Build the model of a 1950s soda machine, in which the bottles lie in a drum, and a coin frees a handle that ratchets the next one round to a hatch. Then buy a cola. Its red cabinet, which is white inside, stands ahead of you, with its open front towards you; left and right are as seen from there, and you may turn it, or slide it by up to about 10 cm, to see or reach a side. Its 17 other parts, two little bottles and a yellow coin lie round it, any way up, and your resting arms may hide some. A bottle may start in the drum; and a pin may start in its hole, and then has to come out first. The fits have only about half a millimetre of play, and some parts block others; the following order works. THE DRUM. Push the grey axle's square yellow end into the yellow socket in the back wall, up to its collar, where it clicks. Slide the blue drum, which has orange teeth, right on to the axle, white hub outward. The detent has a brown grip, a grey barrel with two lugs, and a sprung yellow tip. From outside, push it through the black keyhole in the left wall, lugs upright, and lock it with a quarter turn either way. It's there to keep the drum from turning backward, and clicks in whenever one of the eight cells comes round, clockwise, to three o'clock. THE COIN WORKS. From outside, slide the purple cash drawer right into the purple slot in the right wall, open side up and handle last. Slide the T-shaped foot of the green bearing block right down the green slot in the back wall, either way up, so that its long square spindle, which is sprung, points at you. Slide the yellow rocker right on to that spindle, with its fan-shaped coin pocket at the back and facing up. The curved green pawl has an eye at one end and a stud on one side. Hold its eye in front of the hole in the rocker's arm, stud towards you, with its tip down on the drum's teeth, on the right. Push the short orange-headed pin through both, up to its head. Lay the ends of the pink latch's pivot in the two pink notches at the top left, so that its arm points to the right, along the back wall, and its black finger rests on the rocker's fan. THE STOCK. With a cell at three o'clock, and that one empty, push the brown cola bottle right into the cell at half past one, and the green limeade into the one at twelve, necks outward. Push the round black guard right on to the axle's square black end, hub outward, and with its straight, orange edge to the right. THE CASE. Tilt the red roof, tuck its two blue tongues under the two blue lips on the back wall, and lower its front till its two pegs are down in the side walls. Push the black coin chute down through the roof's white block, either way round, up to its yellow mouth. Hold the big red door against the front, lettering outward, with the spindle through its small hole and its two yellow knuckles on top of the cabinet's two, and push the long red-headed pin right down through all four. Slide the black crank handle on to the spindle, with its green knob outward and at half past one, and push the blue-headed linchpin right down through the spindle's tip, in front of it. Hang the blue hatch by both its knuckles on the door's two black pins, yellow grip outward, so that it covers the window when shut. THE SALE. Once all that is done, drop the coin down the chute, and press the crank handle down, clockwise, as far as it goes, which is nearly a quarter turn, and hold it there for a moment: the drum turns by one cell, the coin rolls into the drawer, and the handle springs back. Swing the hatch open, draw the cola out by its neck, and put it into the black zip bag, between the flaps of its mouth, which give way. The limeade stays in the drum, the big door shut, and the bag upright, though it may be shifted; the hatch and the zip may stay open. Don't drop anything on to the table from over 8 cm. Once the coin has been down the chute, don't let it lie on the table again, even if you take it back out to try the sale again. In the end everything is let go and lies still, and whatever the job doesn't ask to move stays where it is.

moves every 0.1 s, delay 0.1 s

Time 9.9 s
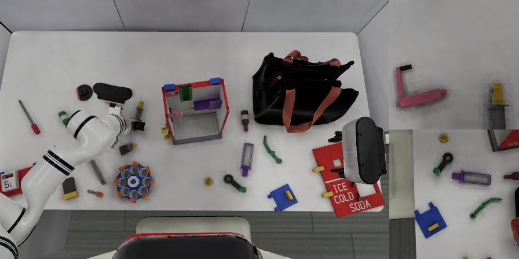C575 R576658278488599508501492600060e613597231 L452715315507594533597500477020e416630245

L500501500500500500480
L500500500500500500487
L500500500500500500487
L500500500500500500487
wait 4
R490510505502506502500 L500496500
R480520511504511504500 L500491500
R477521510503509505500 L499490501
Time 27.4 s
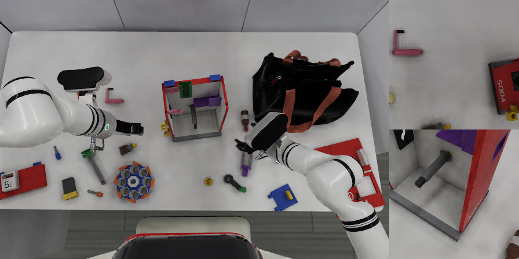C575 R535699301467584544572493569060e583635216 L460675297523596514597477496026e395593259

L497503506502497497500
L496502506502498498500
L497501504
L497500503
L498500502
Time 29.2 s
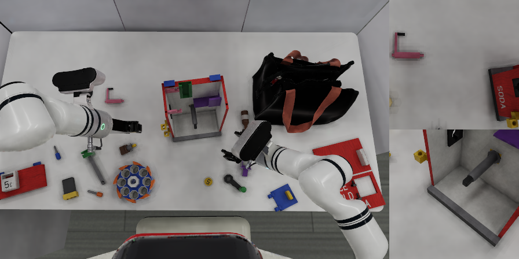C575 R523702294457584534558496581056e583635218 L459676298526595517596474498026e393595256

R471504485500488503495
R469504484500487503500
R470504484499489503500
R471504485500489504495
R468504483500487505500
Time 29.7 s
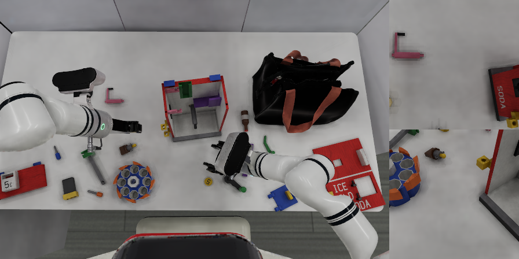C575 R508704285447581523539499592049e582636222 L459676298526595517596474498026e393595256

R471504484499488504500
R471503485500489504500
R469504484501488505500
R470504484501489505500
R474503487500490504500
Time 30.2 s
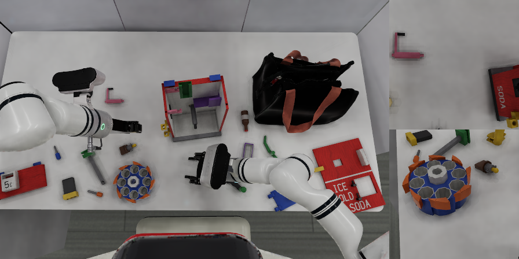C575 R493706277437577511518501598046e578636226 L459676298526595517596474498026e393595256

R477502488500491504500
R481501490500493503500
R485502492500495503500e499498510
R487501494501496502500e501497511
R492502496501496501500
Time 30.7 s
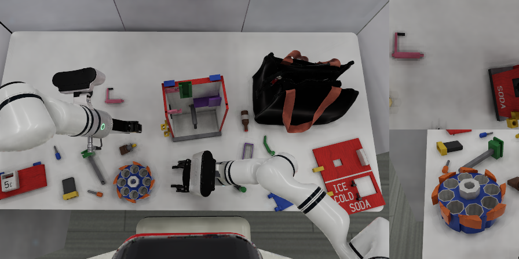C575 R483707271432573502504501600046e575637230 L459676298526595517596474498026e393595256

R495501498
R495501498500499501500
R493500496500498502500
R493500496e501497507
R493500496500498501500e502496509
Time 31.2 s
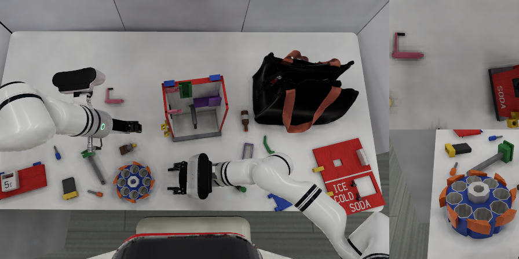C575 R481708269430572500500500600046e575636232 L459676298526595517596474498026e393595256

R495501498501497501500
R498501499
hold
hold
hold
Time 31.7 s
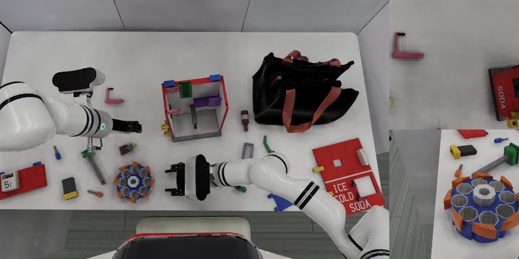C575 R479708269430571498498500600046e575636235 L459676298526595517596474498026e393595256

R490485500
R481470499
R469466499
R464472499
R464487499
R470499498e482498515
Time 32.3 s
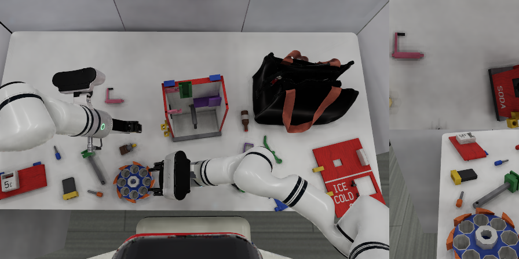C575 R467697268430571498498500600046e570635240 L459676298526595517596474498026e393595256

R480506499e489496514
R485507501
R489508501
R490508499
R492506500e497494511
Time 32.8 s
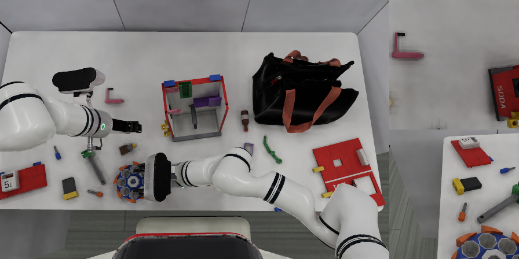C575 R458699268430571498498500600046e563635244 L459676298526595517596474498026e393595256

R495504499e501492514
R497504502
R497505502
R495505500
R494505499e498494509
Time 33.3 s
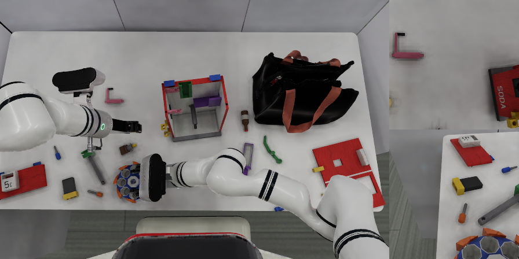C575 R455702268430571498498500600046e562633248 L459676298526595517596474498026e393595256

R496504500e500492512
R500501502501500500460
R501500502500501500460
R501500500500500500467
R501500500500500500472
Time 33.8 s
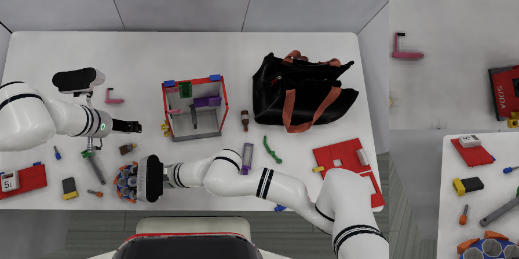C575 R454703268429571498498500600030e561632250 L459676298526595517596474498026e393595256

R500500500500500500472
R500500500500500500471
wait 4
R500495500
R500489500
R499484500506496502490
R499483500512492504490
R501489500515491505490e515494504
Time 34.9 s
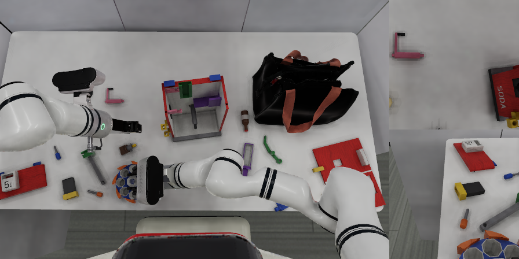C575 R454699267429570499494495600030e563631250 L459676298526595517596474498026e393595256

R502494501516491505490e515494503
R509495503514496505490
R514494504510501507490
R517496503505504506490
R516497504501506504490
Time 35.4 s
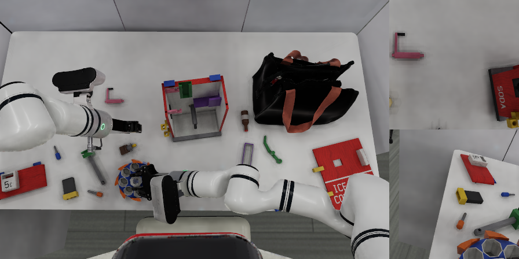C575 R457696267423563507487473595030e571631248 L459676298526595517596474498026e393595256

R515495504500507504490
R515495504500508504490
R516497505500508503490
R515497504500507503490
R515496505500507503490
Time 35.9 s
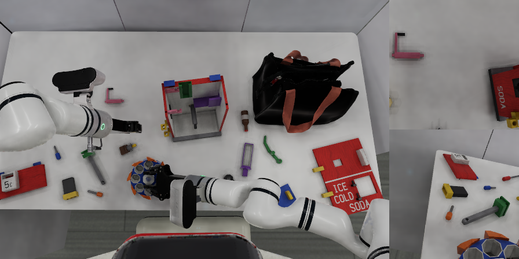C575 R466695269421559518501472596030e580633236 L459676298526595517596474498026e393595256

R515497505501507503490
R514498505501506502490
R512498505502504501490
R511497506503503500490
R512497507504504500490
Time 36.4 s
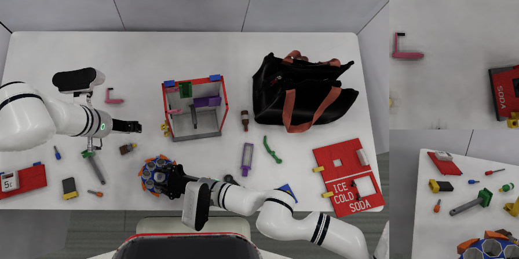C575 R474695271422556526510470595030e585633227 L459676298526595517596474498026e393595256

R512498507505503500490
R513499507505503499490
R513498508506502499490
R513498507507502499490
R513499507507502498490
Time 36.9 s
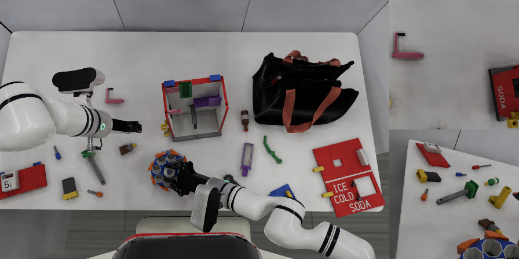C575 R480695274424555534514462591030e587633220 L459676298526595517596474498026e393595256

R513499507506502498490
R514498508508501497490
R516498508510500496490
R515497508512498494490
R514497508514496493490
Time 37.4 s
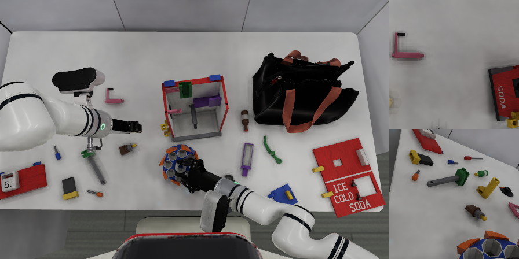C575 R487696277428555542512451586030e589632214 L459676298526595517596474498026e393595256

R510496507515495493490
R507497505515494492490
R505497505514493492490
R504496506514493492490
R503496506514493492490
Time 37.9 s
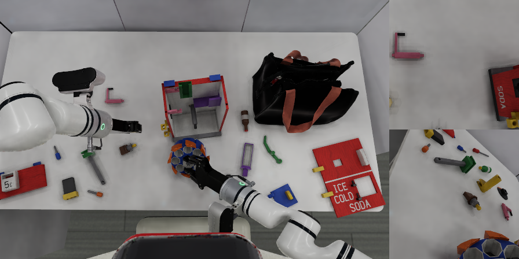C575 R493695280431554549494428569030e590631210 L459676298526595517596474498026e393595256

R504497506514493492490
R503497506514493492490 L507505495502507503500
R503498506513494492490e495502490 L514509490504515505500
R503498505513494492490e494503489 L521511486504519505500
R502498505511496494490 L520511488504519505500
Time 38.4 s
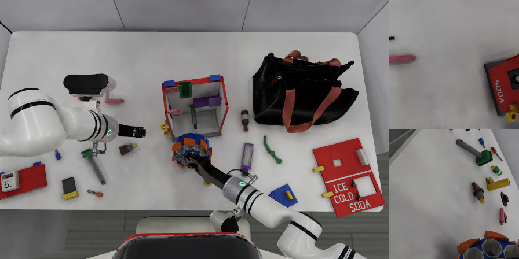C575 R495695282433552553472416547030e589631207 L462678296524596517596479484026e395596258

R503499506511495492490 L520512487504519505500
R503499506512494491490 L520512487504519505500
R503499506512495491490 L520511487504519505500
R503500506512495492490 L521511488504519505500
R502500506512495492490 L520510488503518504500e520513508
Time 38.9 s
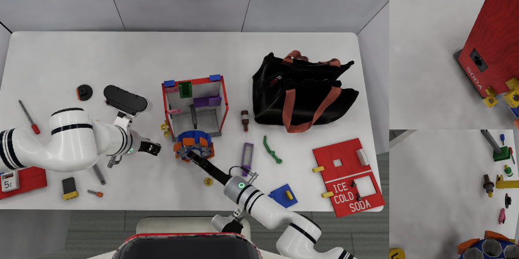C575 R497696284436551557455415526030e587632205 L471685290520597516587490452026e403599264

R502500506511495492490 L517509489503515504500e518512506
R501499505508497494490 L513508492502511503500
R502499505508497494490 L511506493502510503500
R502500504507497494490 L509504495502508502500
R502500504506497495490 L507504495501507502500
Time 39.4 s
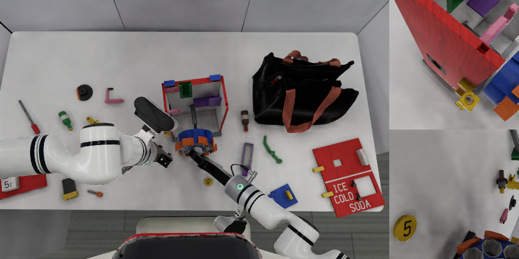C575 R499697286438550561442419508030e585633203 L478689285518597516575497434026e411603267

R501499503506498496490 L506503496501505501500
R500499502504499498490e494502494 L504501498501503501500
R500499503505498497490
R502500505507497494490
R502500505508497493490
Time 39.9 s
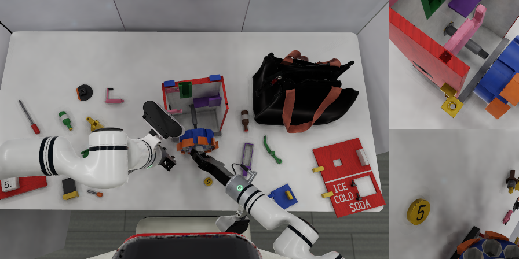C575 R500698287440550563435424498030e584633201 L480690284517597516571499429026e413603268

R501500504506498495490
R500499503505498496490
R500498502503499498490
R499498502
R499498502
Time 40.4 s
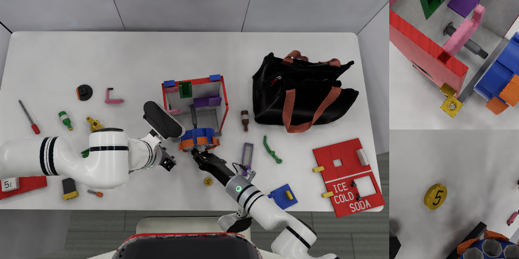C575 R501698288442550564429430491030e582634200 L480690284517597516571499429026e413603268

R499497501
R499497501
R499497501
R499498501
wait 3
R499500502
R497500504
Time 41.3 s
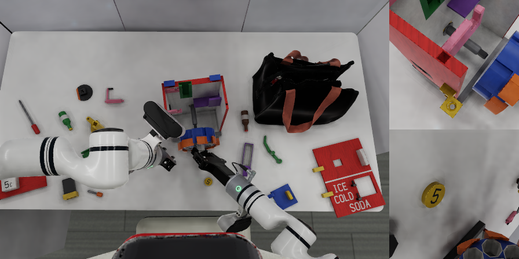C575 R501698288442549565430430490030e582634200 L480690284517597516570499429026e413603268

R498501505
R499502505
R500503504
R500502503
R501502503
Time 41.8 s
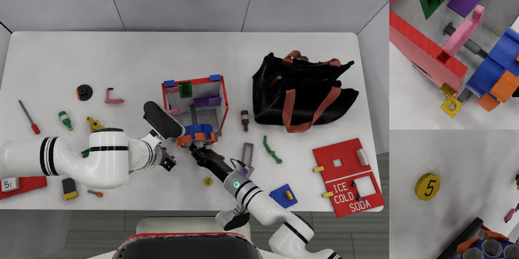C575 R499697291441549565430430489030e581635202 L480690284517597516570499429026e413603268

R501502503
R500502504e496502500
R500502505e495503501
R500501504498502501490
R500502502
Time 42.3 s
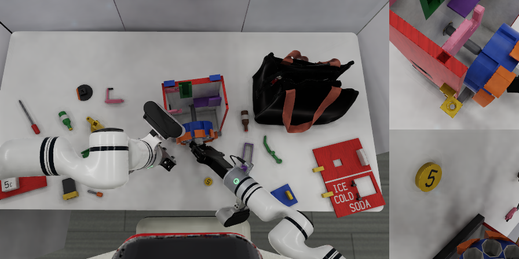C575 R499697293442549565429430488030e581635203 L480690284517597516570499429026e413603268

hold
hold
R500502499
R500502499
hold
hold
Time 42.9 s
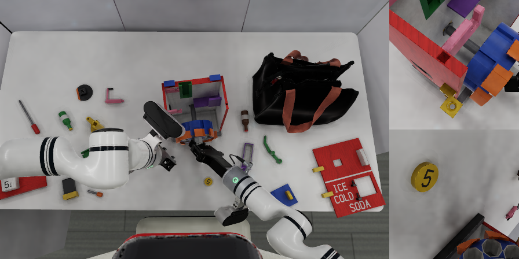C575 R499697294442549565429430490030e580636203 L480690284517597516570499429026e413603268

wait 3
R500500503
R500500505
R499499507
R499499505
R499499505
R499500506
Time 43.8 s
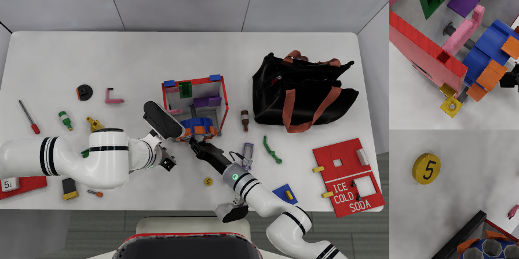C575 R499698295442549565429430490030e580636204 L480690284517597516570499429026e413603268

R498499507
R498499507
R498499507
R499499507
R499499507
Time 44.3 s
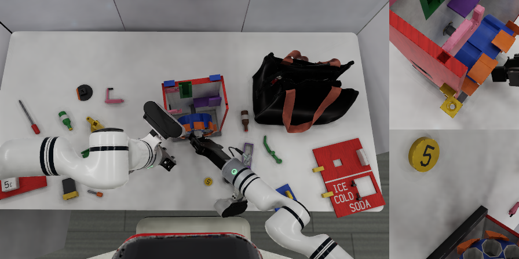C575 R499698299442550565429430490030e579637207 L480690284517597516570499429026e413603268

R499500507
R498499507
R498499507
R498499507
R499499507
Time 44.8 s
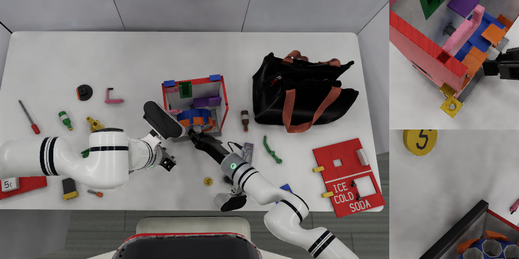C575 R498698302442550565429430490030e579637211 L480690284517597516570499429026e413603268

R499499507
R499500507
R498499507
R498499507
R499499507
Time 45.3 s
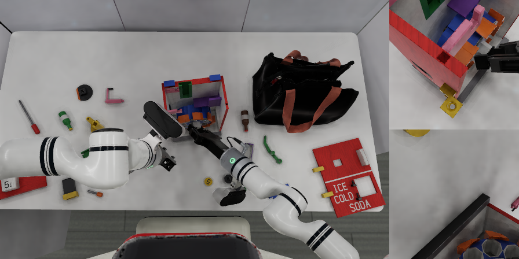C575 R498698305442550565429430490030e579637214 L480690284517597516570499429026e413603268

R499499506
R499499505
R499500504
R499500503
R499499503
